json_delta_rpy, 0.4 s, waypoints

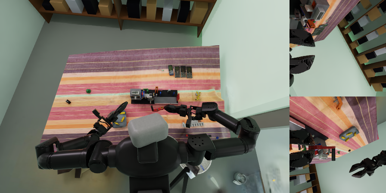R 299 -160 199, 28 90 -34, 47 18 87, 10. L 329 136 304, 69 -72 5, -37 -30 88, 21. Camera 66 0 1286, 30 0 -96, -5 -100 -2

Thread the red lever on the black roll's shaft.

{"right": {"position": {"x": 6.2, "y": 12.7, "z": 9.3}, "rotation": {"roll": 2.6, "pitch": -4.1, "yaw": -2.5}, "grip": 0.00}, "left": {"position": {"x": 15.4, "y": -14.3, "z": 11.4}, "rotation": {"roll": -2.0, "pitch": 1.0, "yaw": 0.6}, "grip": 0.22}}
